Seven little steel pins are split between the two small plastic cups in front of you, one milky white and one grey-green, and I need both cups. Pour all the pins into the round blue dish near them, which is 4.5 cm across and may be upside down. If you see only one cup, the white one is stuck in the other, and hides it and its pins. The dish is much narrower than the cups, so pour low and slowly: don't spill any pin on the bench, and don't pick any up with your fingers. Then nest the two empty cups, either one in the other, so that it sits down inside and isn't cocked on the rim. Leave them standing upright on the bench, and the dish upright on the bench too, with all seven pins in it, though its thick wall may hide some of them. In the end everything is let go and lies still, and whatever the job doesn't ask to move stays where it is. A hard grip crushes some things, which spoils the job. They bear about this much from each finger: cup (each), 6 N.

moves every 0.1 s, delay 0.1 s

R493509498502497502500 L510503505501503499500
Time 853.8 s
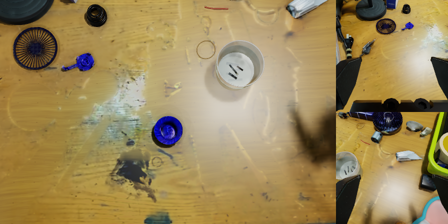C582 R568631293464563569590503544082e580619224 L434633251525558578595499470082e441632190

R487518495504494503500 L520506510502506498500
R475531492508489505500 L538510518503512497500
R468538491512485506500 L550513523504516497500
R461545489514482508500 L560515527505519496500e510515514
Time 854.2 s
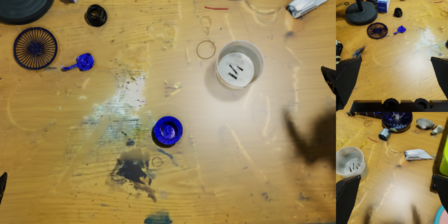C582 R561642290453556568585507553082e576626218 L444636256535554577592497460082e443635193

R459546489516481508500 L564517528505520496500e511514515
R459547488515481507500 L568517528505522496500
R460546487514482507500 L568516529506522495500
R468538488511485505500 L567517528506522496500
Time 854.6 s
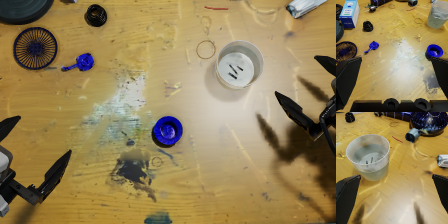C582 R548659287435539565572504569082e568634212 L467641266556546569579494440082e447640200

R473531489509487504500 L565518529506520496500
R484516493505492502500 L566518528506520496500
R490507496502496502500 L566517528506521495500
R495500498 L566517527506521496500
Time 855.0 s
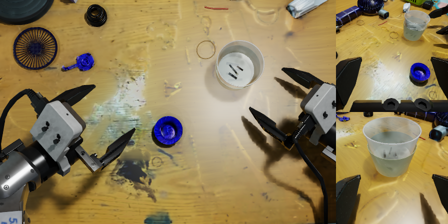C582 R542666285428532561565501576082e563638213 L488647276573538557563494423082e453644210

R495499499 L566518527507521496500
R495499499 L563517525506520496500
R495499499 L560516524506519496500
R496498499 L549513518505516497500
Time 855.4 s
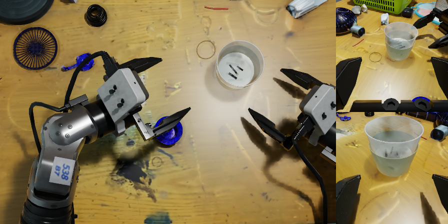C582 R542666284427532561565501576082e563638213 L510653286586530542545496411082e459645222

R498498500 L538510513505512498500
R498498500 L523504506504508499500
L512498502503504499500
L506494500503503500500
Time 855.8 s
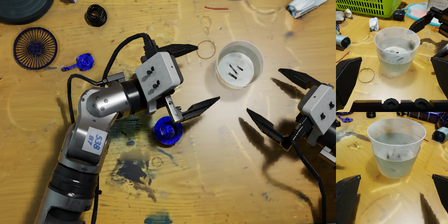C582 R541666284427531561564501577082e563638213 L518657289589528535537497407082e464644228

L505492501503502500500
L505492500503502500500
L505492501503502499500
L504493500503502499500
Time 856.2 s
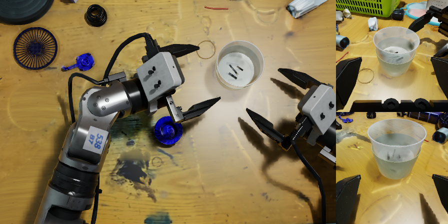C582 R541666284427531561564501577082e563638213 L518657289590528534536498407082e464644229

L503494501
L502497500
hold
hold
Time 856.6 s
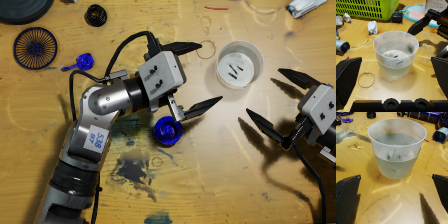C582 R541666284427531561564501577082e563638213 L519656289590527534535500406082e465644230

hold
R494505506 L508504503
R488510512 L516509506
R483514516 L522513509
R482515515 L522515509
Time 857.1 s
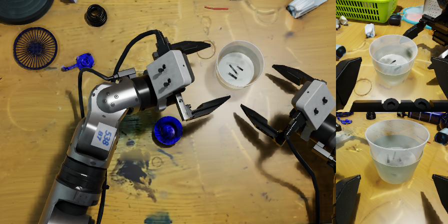C582 R537668288426530561564502577082e561639216 L524657290591526532534499406082e468643231

R482514514 L521513509
R483512513 L519512508
R485510511 L516510507
R487508509 L514509506
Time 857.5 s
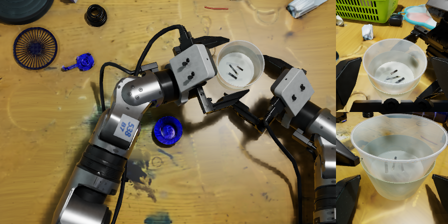C582 R532672292427531561564502577082e558640221 L532660293591526532534499406082e472641235

R492505506 L508507503
R496502503 L503504501
R498500502 L500502500
R498499502
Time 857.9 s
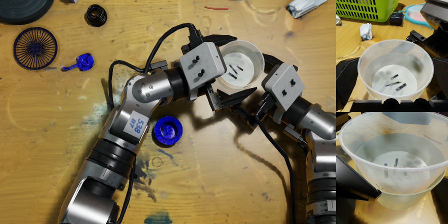C582 R530673294427531561564503576082e557640223 L533661294591526532534499406082e474640236

R498499502
R498499501
hold
hold
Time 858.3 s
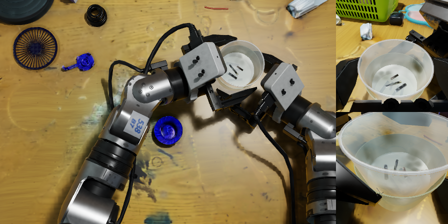C582 R530673294427532560564502577082e557640224 L533661294591527533534499406082e474640236

hold
hold
R500500501501500500483 L500500500500500500488
R500499501501500500483 L500500500500500500488
R500500500500500500490 L500500500500500500492
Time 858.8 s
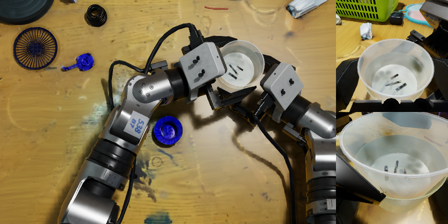C582 R530673294426531560564501577068e557640224 L533661294591527533534499406073e474640236

hold
hold
hold
hold
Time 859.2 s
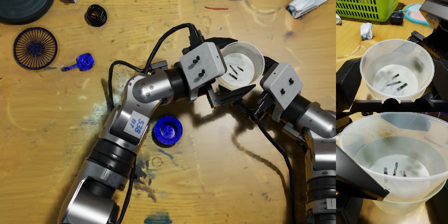C582 R530673294427531560564501577067e557640224 L533661294591527533534499406072e474640236

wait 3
L500498500
L500496500
L500494500
L500493500
L500492501
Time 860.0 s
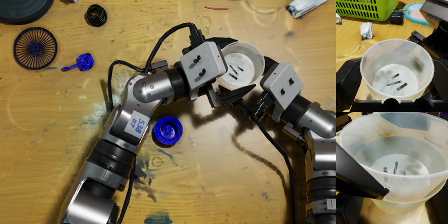C582 R530673294427531560564501577067e557640224 L533661294590528533534499406072e474640236

L500493501
L499496501
L499497501
hold
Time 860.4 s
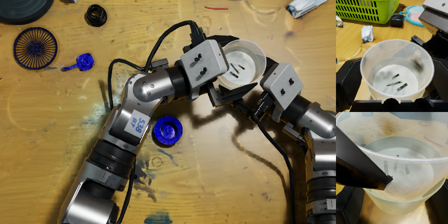C582 R530673294427531560564501577067e557640224 L534659294590528533535500406072e474641236

hold
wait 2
L500490501
L500482500
L495477498
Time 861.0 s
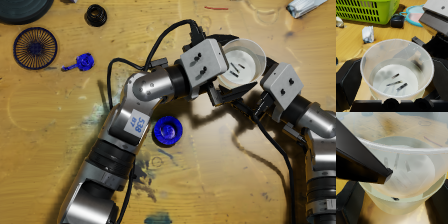C582 R530673294427531560564501577067e557640224 L533657294590528534535500406072e473641236

L490476496
L473485492499497500500
L459493489499495499500
R498490499502498498500 L445501489499491499500
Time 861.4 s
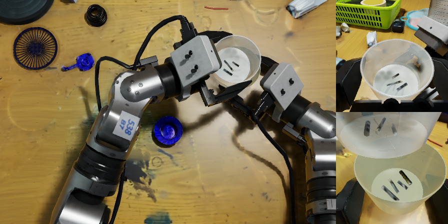C582 R530673294427531560564501577067e557640223 L525652292588530536538500407072e469642232

R496479499504496497500 L439503492500488499500
R487476497512490492500 L436505494500486500500
R480479496518484488500 L435506496500485500500
R476486493522481485500 L436506496501485500500
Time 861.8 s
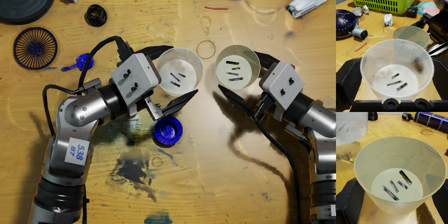C582 R527667293424532556556489582067e558640222 L503656289581532549551499414072e459645222

R475488492523480484500 L438506496501486500500
R474488492524479484500 L448505497501488500500
R474489492525479484500 L458503499501490499500
R474490492525479484500 L475503499500494499500
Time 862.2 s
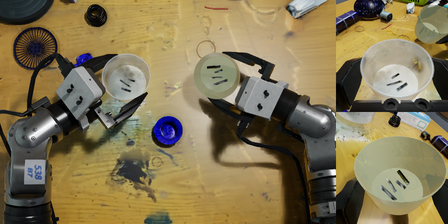C582 R519664290418534546531459586067e559639224 L485658289574531560563500422072e454645215

R474490492524479484500 L486502499500497499500
R475491492524479484500 L494502499
R475490492524479484500 L496502499
R476491490524479484500 L496503499
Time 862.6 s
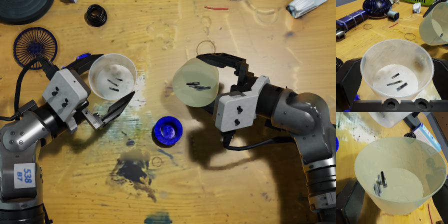C582 R511662288416540535500434575067e560638228 L483658289573530561564501423072e453645214

R477492490524479484500 L496502499
R481495487523480485500 L497502499
R485499484523480485500
R490501484519483487500
